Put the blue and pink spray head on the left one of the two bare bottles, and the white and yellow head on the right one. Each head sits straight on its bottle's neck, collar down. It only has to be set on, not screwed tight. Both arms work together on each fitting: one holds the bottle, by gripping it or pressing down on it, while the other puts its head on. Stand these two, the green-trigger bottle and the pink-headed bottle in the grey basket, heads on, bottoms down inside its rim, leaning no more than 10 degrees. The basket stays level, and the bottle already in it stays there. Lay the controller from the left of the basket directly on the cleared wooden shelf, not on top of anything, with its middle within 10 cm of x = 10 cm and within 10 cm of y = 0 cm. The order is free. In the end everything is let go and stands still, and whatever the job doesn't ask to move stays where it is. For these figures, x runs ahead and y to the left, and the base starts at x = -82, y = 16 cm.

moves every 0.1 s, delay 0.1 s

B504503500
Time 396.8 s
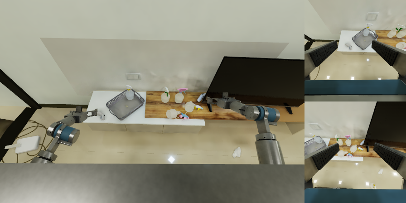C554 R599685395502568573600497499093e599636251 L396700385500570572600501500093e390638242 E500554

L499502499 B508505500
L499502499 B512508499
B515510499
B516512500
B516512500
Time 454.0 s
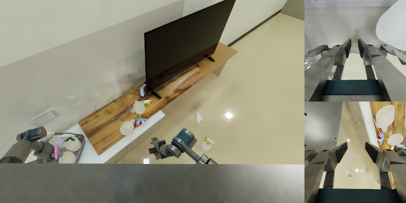C554 R502724325479592534476462589053e585640250 L341763318498600501508500600021e382631265 E500554

L509501499499500497500
L506501500
L504500501
L502500500
hold
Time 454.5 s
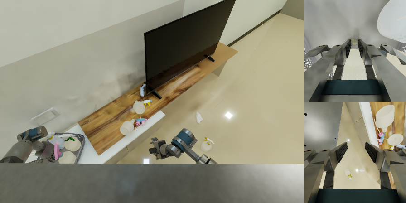C554 R502724325479592534476462589053e585640250 L344763318501600500508500600021e383631265 E500554

hold
hold
L500501500500500500515
L500501500500500500515
L500500500500500500510
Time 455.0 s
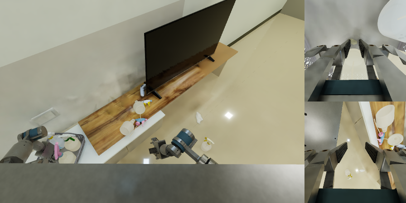C554 R502724325479592534476462589053e585640250 L345763318501600500508500600029e383631265 E500554

hold
hold
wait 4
L500499501
L500497500
L498490499
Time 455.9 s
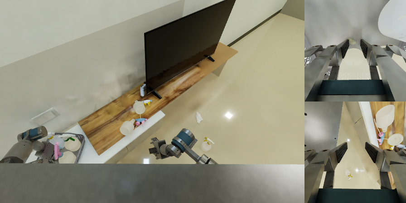C554 R502724325479592534476462589053e585640250 L345763318501600500508500600034e383631264 E500554

L496485499
L493476498500501500500
L491467497
L492459498502504502500
L495454498502507504500
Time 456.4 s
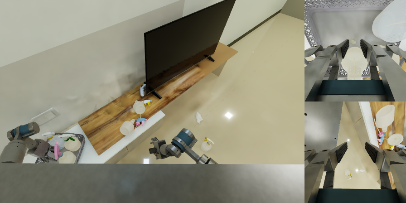C554 R502724325479592534476462589053e585640250 L342749317501600500510499599034e385634258 E500554

L499451500502509505500
L501448503503511505500
L502447504504512506500
L501448505505512507500
L503455505505515508500
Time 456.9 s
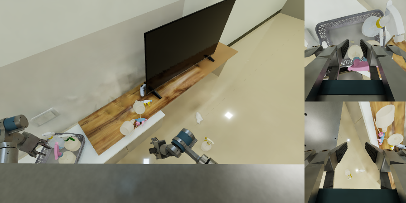C554 R502724325479592534476462589053e585640250 L341724318492599507527496596034e391637248 E500554

L504462503505518509500
L504470504506520510500
L505477503507522511500
L505479503507523511500
L504481503507523511500
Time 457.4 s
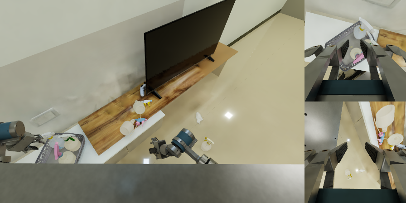C554 R502724325479592534476462589053e585640250 L343703321479594525564494577034e394639231 E500554

L503486502506520511500e503495462
L503489502506518510500e517497472
L502493501504512506500
L501497500502506503500e556505519
L502499501
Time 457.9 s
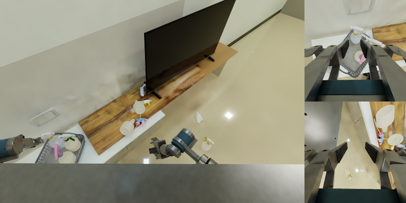C554 R502724325479592534476462589053e585640250 L344696322474587541586502551034e403638218 E500554

L502500502
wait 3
B503496506
B506494512
B508492517
B510492518
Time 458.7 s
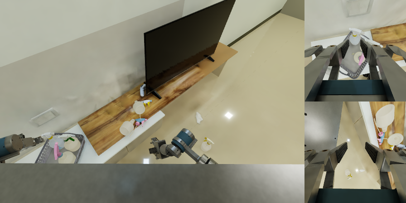C555 R501725322478592533475462589053e586641249 L345697318474587542586501552034e412639218 E500554

B510492520
B511492521
B511492521
B512492521
B512492521
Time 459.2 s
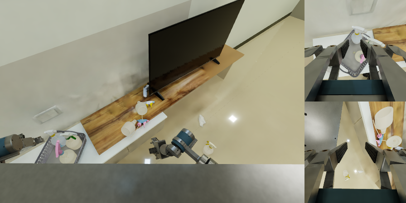C553 R502723325479592534475462589053e586639251 L345695322474587543586501551034e412638222 E500554

B512492521
B512492521
B511492521
B511492522
B511492522
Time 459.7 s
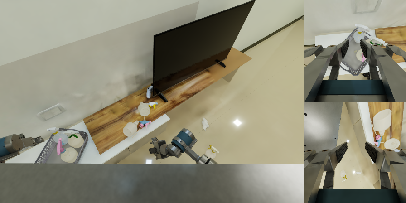C554 R499723323479592534475462589053e583639249 L342694320474587543586501551034e408637220 E500554

B512492522
B512492521
B512492521
B511492521
B511492521
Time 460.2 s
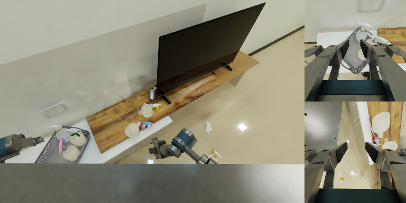C554 R502721330479592534475462589053e586637256 L345693326474587543586501551034e412636227 E500554

B511492521
B512492521
B512492521
B512492521
B512492521
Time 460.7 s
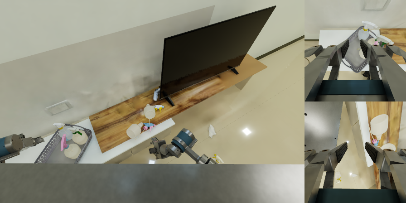C554 R495725328479592534476462589053e579641253 L338697327474587543586501550034e404640226 E500554

B511492522
B511492522
B511492522
B511492522
B512492521
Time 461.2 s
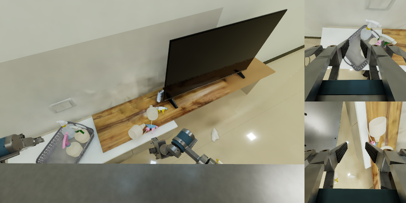C554 R502723325479592534476462589053e586639251 L345695323474587543586501551034e411638223 E500554

B512492521
B512492521
B511492521
B511492521
B511492521
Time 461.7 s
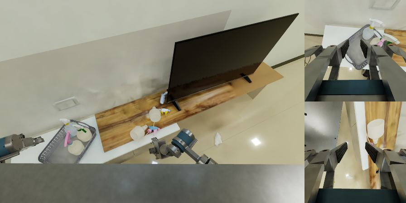C554 R504724324478592533474462589053e589639251 L348695320473587542585501552034e415638221 E500554

B511492521
B512492521
B512492521
B512492521
B511491522
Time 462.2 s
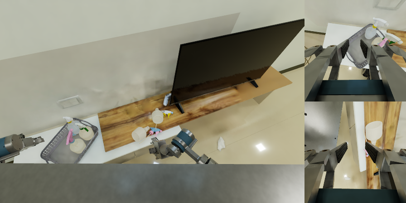C554 R501724324479592533475462589053e586640251 L345696320474587542586501551034e412639221 E500554

B511491522
B511491522
B511492521
B512492521
B512492521
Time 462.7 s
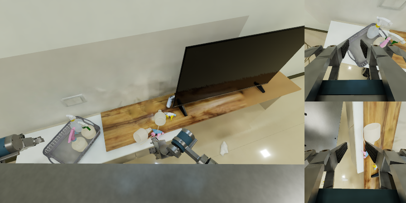C554 R502723324479592534476462589053e585639250 L345695322474587543586501551034e411638222 E500554

B512492521
B511491521
B511491521
B511491521
B511492521
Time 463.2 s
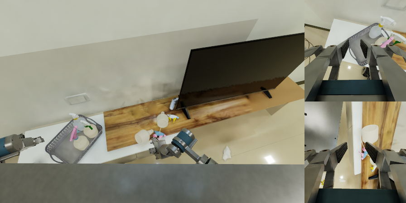C554 R499723324478592533474462589053e584639251 L343695320473587542586501552034e410637221 E500554

B511492522
B511492522
B511492522
B512491521
B512491521
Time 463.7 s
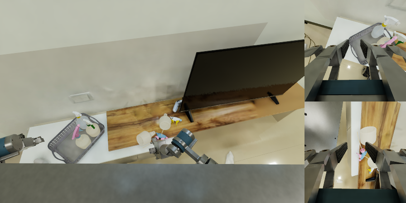C554 R501724325479592534475462589053e585640252 L344696323474587543586501551034e410638223 E500554

B512491521
B511491521
B511492521
B511492521
B511492521
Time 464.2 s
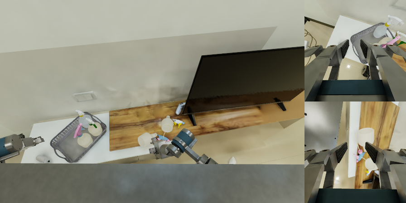C554 R503726320479592534475462589053e587642246 L346698317474587543586501551034e413640217 E500554

B511491521
B511491522
B511491522
B511491521
B511492521
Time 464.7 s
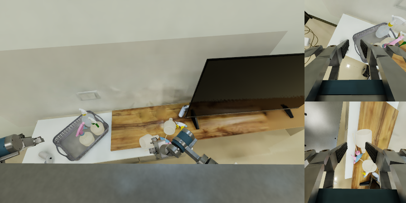C554 R507724323479592534475462589053e591640250 L350696320474587543586501551034e417639221 E500554

B511492521
B511492521
B511491522
B512491522
B512491521
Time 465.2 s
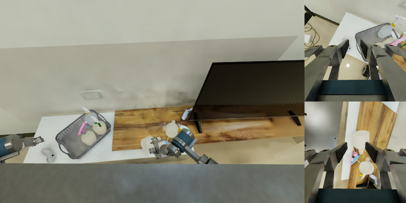C554 R501722326479592533475462589053e585638253 L344693323474587543586501551034e411636223 E500554

B512491521
B511491521
B511491521
B511491521
B511491521
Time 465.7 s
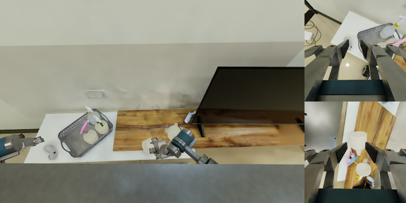C554 R498722321478592533474462589053e583638248 L341694317473587542585501552034e409637218 E500554

B508494516
B505496510
B503498506
hold
hold
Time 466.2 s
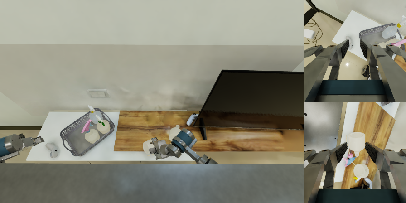C554 R499725322479592534475462589053e583641248 L342697319474587543586501551034e408640219 E500554

hold
hold
hold
R498504501500499501540
R497508502500499502540
R495514506499498503529
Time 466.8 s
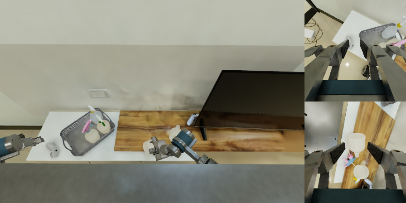C554 R498726322478592533475462589065e583641248 L342697319474587543586501551034e408640219 E500554

R493520508498497504510
R493521509498497505500
R493521509498497506500
R492522509498497505500
R493523509498497504500
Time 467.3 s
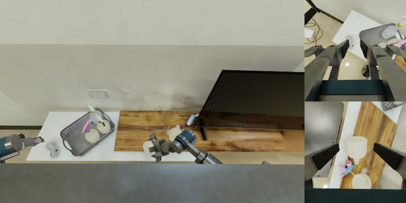C554 R494737326468590528473463589092e583640253 L342697319474587543586501551034e408640219 E500554

R491523510499498504500
R489524509
R490522507
R490518507
R493512504
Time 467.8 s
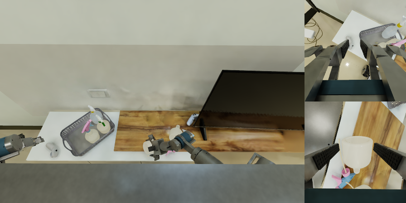C554 R490750330464589526472463588092e578638258 L342697319474587543586501551034e408640219 E500554

R495505503
R498503501
hold
hold
hold
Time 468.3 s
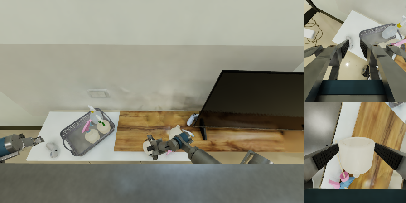C554 R489752331464589526472463588092e574637260 L342697319474587543586501551034e408640219 E500554

R500500500500500500495
R500500500500500500495
R500501500500500500490
R500501500500500500490
R500500500500500500490
R500500500500500500490
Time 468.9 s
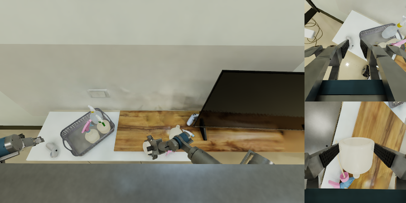C554 R488752331463589526472463589084e574637260 L342697319474587543586501551034e408640219 E500554

R500501500500500500495
R500501500500500500495
R500500500499500500495
R500500500500500500505
hold
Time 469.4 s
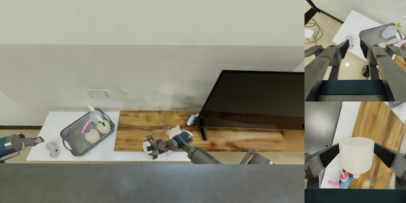C554 R489752331463589526472463589084e574636260 L342697319474587543586501551034e408640219 E500554

hold
hold
hold
R500497500 L503501502497501501520
R500493500 L506503503494502501520
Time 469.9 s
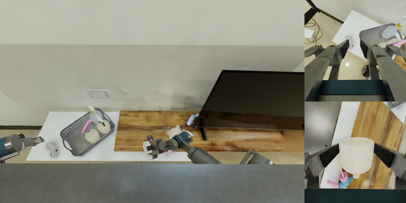C554 R488751332463589527472462588084e574637260 L342697318474587541586502551038e408640220 E500554

R501485502498501501500 L513506509488504503513
R501477505497503502500 L518508513483506505500e486504538
R501468512496507505500 L521508517486508509500e489503528
R502462516494509507500 L521509518489510513500
R503458521491512509500 L522509518497512516500
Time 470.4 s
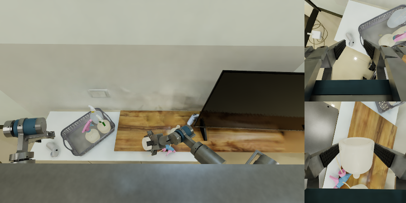C554 R488739334460588524480466592084e578637261 L350701325467591524589522539053e404641231 E500554

R502457525490514511500 L521508518506514518500
R502456526490514511500 L521509515510516519500e493498451
R502456526490514511500 L522510513511517519500e483496450
R501454527490515511500 L521509514512517520500
R501456526490515511500 L521508513512517520500
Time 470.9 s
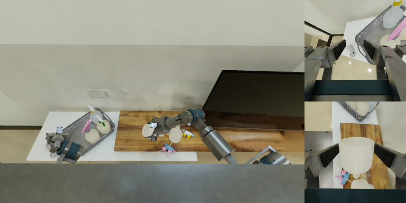C554 R488715347448583520511484598084e581635267 L362705335447571547585548522053e404640216 E500554

R501455526490514511500 L526505512510517522500
R501455526490514511500 L531501512509517522500e485500498
R501455526490514511500 L540497510506517523500e487503507
R501455526490514511500 L546490509504516525500
R501455526490514511500 L551487508503515525500
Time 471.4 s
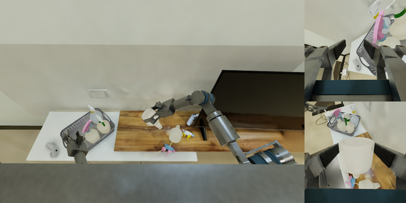C554 R489691361437575520539509591084e581631275 L379706340443538573563577508053e400639211 E500554

R501455526490514511500 L553485507503515524500
R501455526490514511500 L554484507503515524500
R501455526490515511500 L553484507503515525500
R501460523492513510500 L554485507503515525500
R500465520493511509500 L555485507503514525500
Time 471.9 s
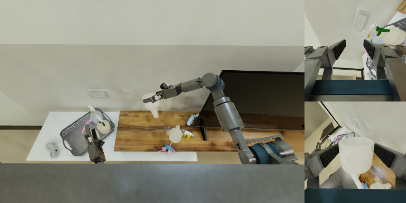C554 R490667376429566525559535573084e580626282 L407698344456510589522598500053e404641221 E500554

R500477514495507505500 L554486506503514524500e506503528
R500485509497504503500 L556484507503515524500e503502527
R500493504499502502500 L556483506503515524500
L555483504503514523500
L555482503502513522500
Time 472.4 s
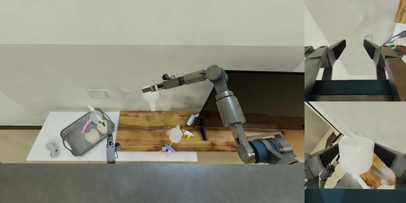C554 R490657381426562528562545564084e579623285 L437690347482491598476597504053e407642233 E500554

L556481502502513522500
L558481501503514522500
L556482501502514522500e486501507
L555482501502514522500
L555483500502514521500
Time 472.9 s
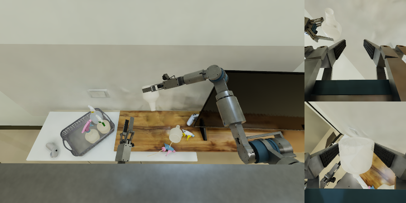C554 R490657381426562528562545564084e579623285 L469680348513486598439577519053e404643236 E500554

L550485500502512519500
L544486501502510517500
L530491500501507512500e498501492
L518495500500505506500e501501489
L508499499500502503500
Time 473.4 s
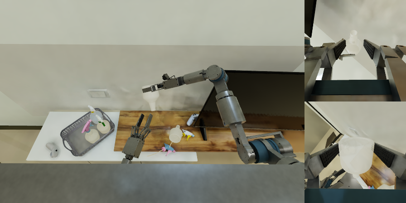C554 R490657381426562528562545564084e579623285 L491672349535490593424555535053e399643237 E500554

L502501499
hold
hold
hold
L501500504
L503499509
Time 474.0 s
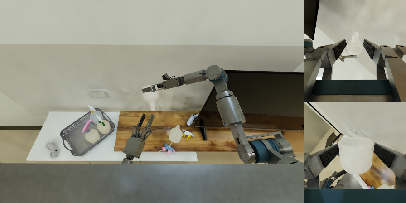C554 R490657381426562528562545564084e579623285 L493672349536491593424554535053e400643236 E500554

L506498517
L508498523501499500500
L509497525
L509497524
L507497520
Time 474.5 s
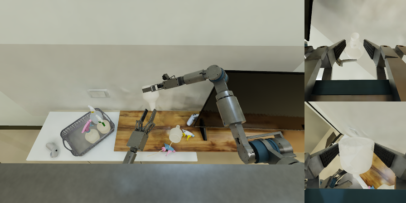C554 R490657381426562528562545564084e579623285 L496671359535490593423554535053e405642242 E500554

L506498516
L504499510
L502499506
L501500502
hold
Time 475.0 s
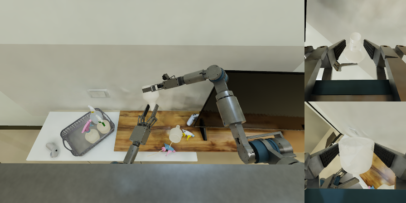C554 R490657381426562528562545564084e579623285 L499670365535490593423553535053e408641248 E500554

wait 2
L500500500500500500495
L500500500500500500495
L500501501500500500490
L500500501501500500490
L500500500501500500490
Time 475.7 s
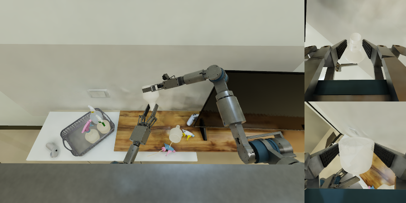C554 R490657381426562528562545564084e579623285 L499671365535490593423553535044e408641248 E500554

L500500500500500500490
L500500500500500500490
L500501500500500500490
L500501500500500500490
L500500500500500500490
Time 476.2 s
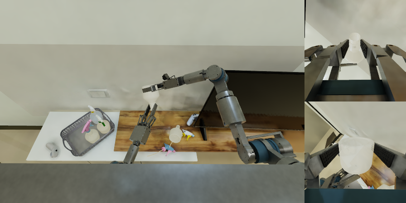C554 R490657381427562528562544565084e579623285 L499671365535490593423554535034e408641248 E500554

L500500500500500500495
L500501500500500500495
L500501500500500500495
L500500500500500500505
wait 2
R500500500500500500514
